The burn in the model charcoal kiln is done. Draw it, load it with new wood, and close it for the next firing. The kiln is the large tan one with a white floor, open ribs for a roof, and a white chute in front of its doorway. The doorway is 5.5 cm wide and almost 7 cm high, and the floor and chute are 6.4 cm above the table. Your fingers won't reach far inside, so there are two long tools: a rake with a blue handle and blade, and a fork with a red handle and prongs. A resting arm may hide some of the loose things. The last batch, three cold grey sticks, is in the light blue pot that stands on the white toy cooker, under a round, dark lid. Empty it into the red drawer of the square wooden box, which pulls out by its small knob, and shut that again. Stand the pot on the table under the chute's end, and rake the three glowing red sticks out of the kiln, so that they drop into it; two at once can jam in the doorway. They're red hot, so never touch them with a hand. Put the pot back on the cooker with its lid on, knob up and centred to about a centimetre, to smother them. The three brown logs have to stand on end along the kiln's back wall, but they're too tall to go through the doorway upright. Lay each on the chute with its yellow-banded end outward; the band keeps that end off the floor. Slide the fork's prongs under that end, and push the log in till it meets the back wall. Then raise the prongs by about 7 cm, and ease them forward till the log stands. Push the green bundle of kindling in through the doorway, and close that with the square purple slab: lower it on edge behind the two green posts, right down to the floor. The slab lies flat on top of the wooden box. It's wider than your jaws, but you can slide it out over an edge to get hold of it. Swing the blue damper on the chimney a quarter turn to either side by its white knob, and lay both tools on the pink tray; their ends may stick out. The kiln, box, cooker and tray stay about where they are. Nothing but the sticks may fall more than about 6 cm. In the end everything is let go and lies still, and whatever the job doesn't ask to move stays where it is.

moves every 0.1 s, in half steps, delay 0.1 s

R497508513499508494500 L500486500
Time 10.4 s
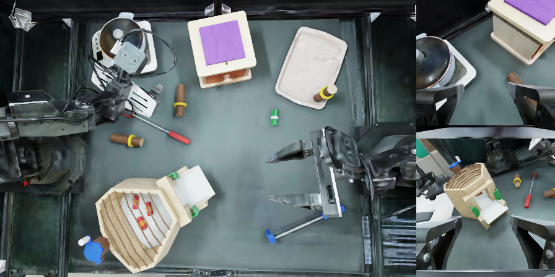C585 R526620241409539487498463407065 L460649303528576558416491553065

R492516527500514490500 L500472500
R485526547498524484500 L494448516496500499500
R478528559497532480500 L489432531491498498500
R477524563498534482500 L477440555485492498500
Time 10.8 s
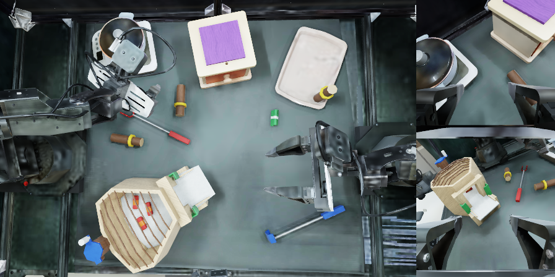C585 R525626247412548497483464408065 L458645303527579555417490555065

R478518559498532484500 L468454570481490498500
R480514552499528488500 L466464570481490498500
R479512550501526489500 L466466572479492499487
R478514553501526489500 L468468572479492499487
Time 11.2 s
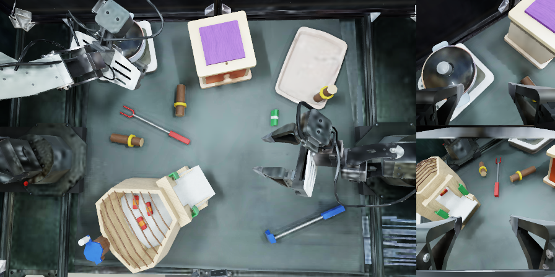C585 R523631255418557510465464413065 L452640313523585548416493554063

R480512552501526487500 L468470572479492499492
R479518559501530485500 L466474572479492499500
R477520563498534484500 L467476574480494501500
R481510548500526490500 L477478555485494499500
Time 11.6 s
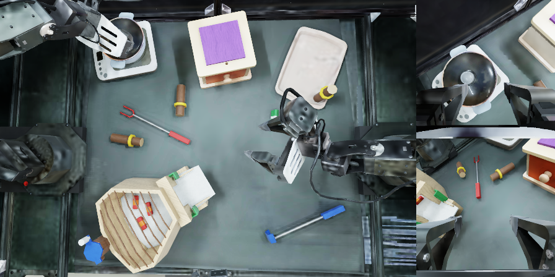C585 R521637264429566524446470422065 L445637326518592535415498552052

R480512552499528488478 L484478543491494498500
R478518559499532486478 L490478535493498498500
R476524570500538484487 L497480528
R477524574500540482500 L497482519
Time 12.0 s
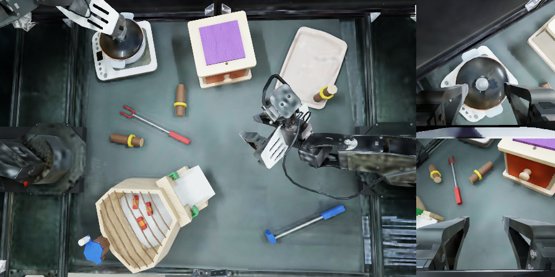C585 R518643274441573536430476433043 L441636332517594529414500550052

R477524574500540482500 L503484512
R475522574500540484500 L504484509
R477522576500540484500 L502486510
R476518572501538485500 L502486510
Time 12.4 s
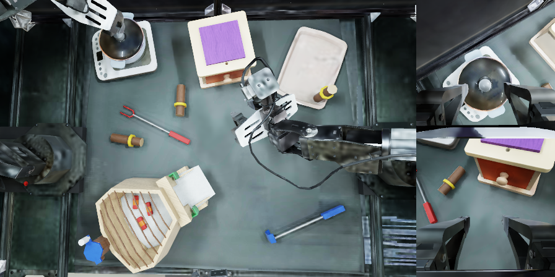C585 R516649284459579546415485449043 L441636332517594528413500550052

R482506552500528492500 L502486510
R484500543501524494500 L502486510
R483498539502522493500 L502486510
R485500541502522493500 L502488508
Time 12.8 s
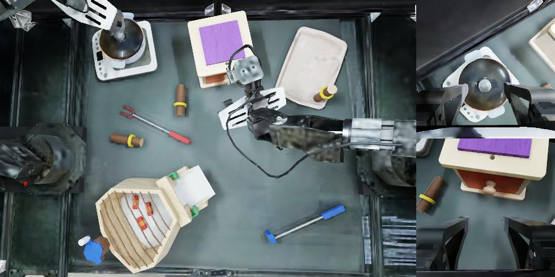C585 R514654293476582552406495465043 L442635332517594529413501550052

R487496538501518496500 L501492506
R489490530502514500500 L501494504
R488488526502510501500 L500494502
R489488521502510501500 L500496502
